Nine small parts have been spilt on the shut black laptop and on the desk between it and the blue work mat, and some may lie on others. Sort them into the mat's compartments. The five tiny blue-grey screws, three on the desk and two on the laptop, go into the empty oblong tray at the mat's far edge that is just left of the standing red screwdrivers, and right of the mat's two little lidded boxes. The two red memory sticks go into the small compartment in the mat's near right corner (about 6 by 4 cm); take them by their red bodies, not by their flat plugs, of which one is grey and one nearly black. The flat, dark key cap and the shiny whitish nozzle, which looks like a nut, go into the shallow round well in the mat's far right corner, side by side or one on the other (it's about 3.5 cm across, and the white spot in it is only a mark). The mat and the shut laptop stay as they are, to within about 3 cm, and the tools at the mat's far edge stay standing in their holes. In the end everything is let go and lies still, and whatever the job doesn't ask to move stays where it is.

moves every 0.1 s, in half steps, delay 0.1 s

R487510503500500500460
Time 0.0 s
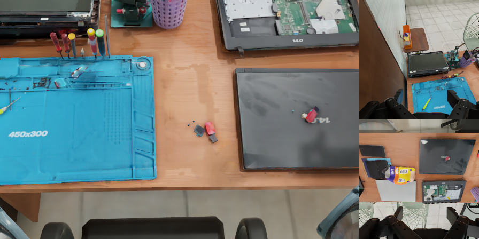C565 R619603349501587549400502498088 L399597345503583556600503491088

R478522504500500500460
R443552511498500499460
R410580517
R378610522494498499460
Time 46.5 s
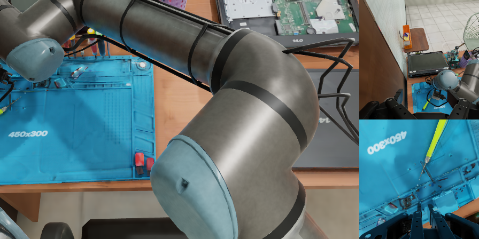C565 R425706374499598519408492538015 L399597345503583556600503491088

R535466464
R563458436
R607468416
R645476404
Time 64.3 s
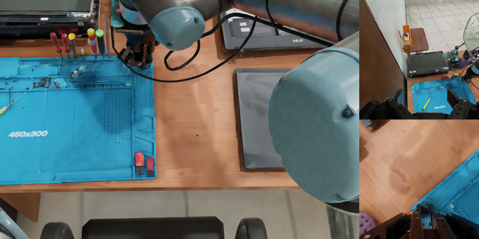C565 R487707381500600500438500422019 L399597345503583556600503491088

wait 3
R497500501
hold
R496500503
R496500503
hold
R497498501
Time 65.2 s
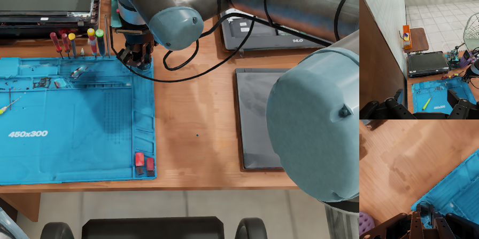C565 R487707381500600500438500421019 L399597345503583556600503491088

R498498499500502500514
R500498500500502500510
R500498500500502500510
R500496500500500500510
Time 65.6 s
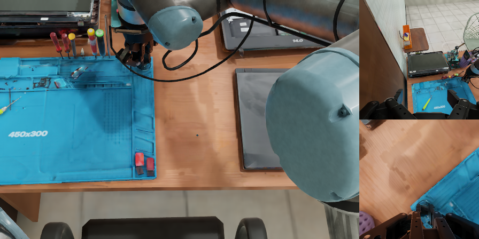C565 R487707381500600499438500422020 L399597345503583556600503491088

R504480497500500500508
R508464497
R549442480
R589428467
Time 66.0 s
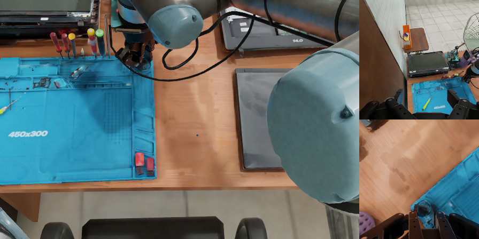C565 R487705380500600499438500422029 L399597345503583556600503491088

R643440446500498500494
R681456429500494500494
R709474419502490501494
R721486412502486501490
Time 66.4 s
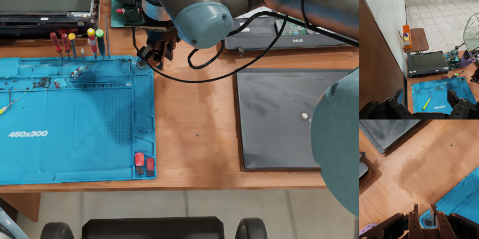C565 R501698375500600499438500421027 L399597345503583556600503491088

R730494408502482501500
R733498407500478500500
R734500405500478500500
R734500405500478500500
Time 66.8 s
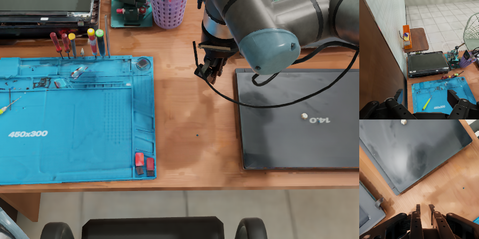C565 R528697365500600500444500417019 L399597345503583556600503491088

R724502407500482500500
R715504411500486500500
R687512421500490500500
R662518431500494500500
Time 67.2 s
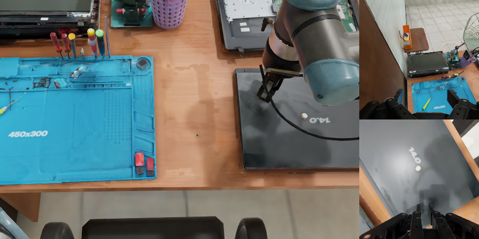C565 R556697354500600500450500413019 L399597345503583556600503491088

R617526448
R582530464
R548524477
R527516487
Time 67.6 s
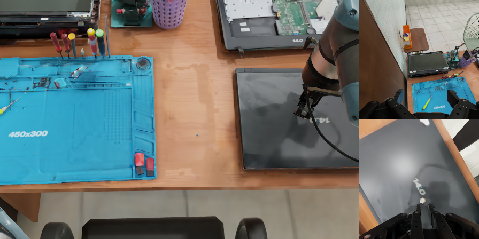C565 R572699347500600500452500412019 L399597345503583556600503491088

R514510494
R508504497
R505502498
hold
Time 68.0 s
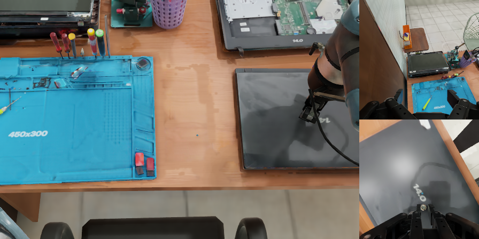C565 R574701346500600500452500412019 L399597345503583556600503491088

hold
hold
R499508502
R496514503
R496518503
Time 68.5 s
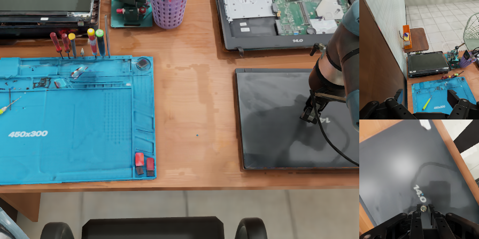C565 R574701346500600500452500412019 L399597345503583556600503491088

R497520501
R497514501
R498510499
R498506499
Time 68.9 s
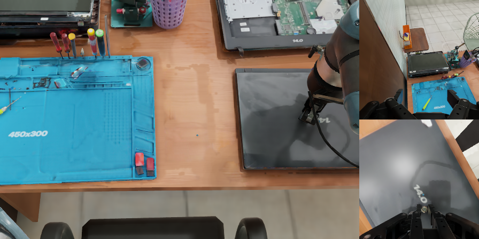C565 R574703347500600500452500412019 L399597345503583556600503491088

R498504499
hold
R498502499500500500481
R498502499500500500481
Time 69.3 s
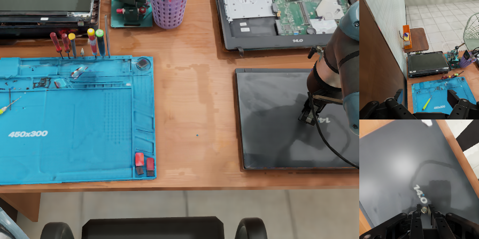C565 R574703347500600500452500412019 L399597345503583556600503491088

R498500499500500500481
hold
R500500500500500500488
R500500500500500500488
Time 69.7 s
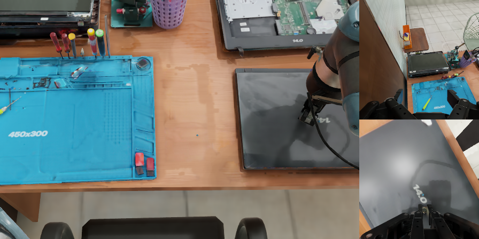C565 R574703346500600500452500412013 L399597345503583556600503491088

R500490500500500500488
R500480500
R500470500
R501462503
R501468503
R501476503
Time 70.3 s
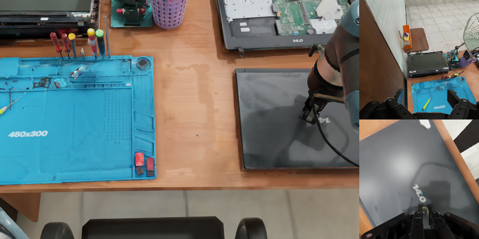C565 R574701346500600499452499412013 L399597345503583556600503491088

R501484503
R501490503
R501496503
hold
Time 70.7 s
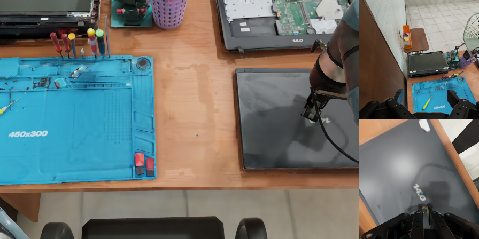C565 R574698346500600500452500412013 L399597345503583556600503491088

hold
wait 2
R486498506
R469496511
R424492528
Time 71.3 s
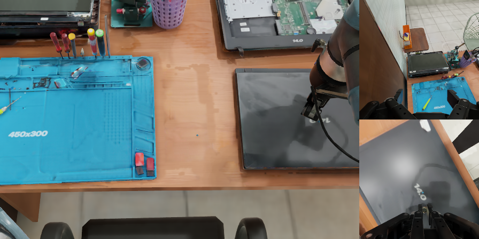C565 R574698347500600500452500412013 L399597345503583556600503491088

R384492541
R341494559
R310498571
R289502577
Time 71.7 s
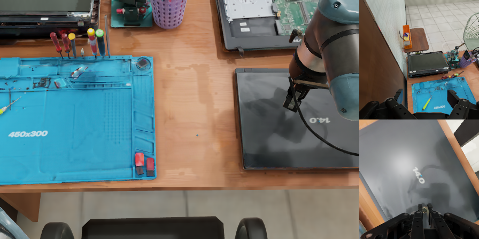C565 R562697352500600500452500412013 L399597345503583556600503491088

R278504581
R271506582
R268506583
R268508583
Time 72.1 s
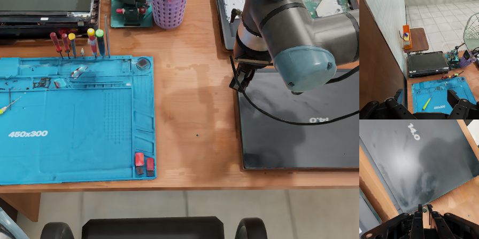C565 R537697362500600500452500412013 L399597345503583556600503491088

R268508583
R279512579
R289518573
R322532561
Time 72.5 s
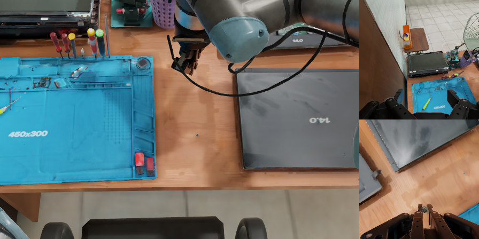C565 R509698373500600500452500412013 L399597345503583556600503491088

R353546550
R398550533
R434550520
R461536509
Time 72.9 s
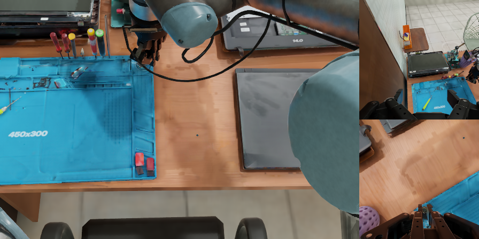C565 R491703379500600500452500412013 L399597345503583556600503491088

R479524505
R488514501
R494506499
R496504498
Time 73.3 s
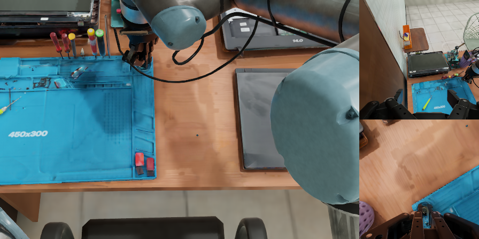C565 R488706381500600500452500412013 L399597345503583556600503491088

hold
hold
hold
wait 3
R500498500500500500514
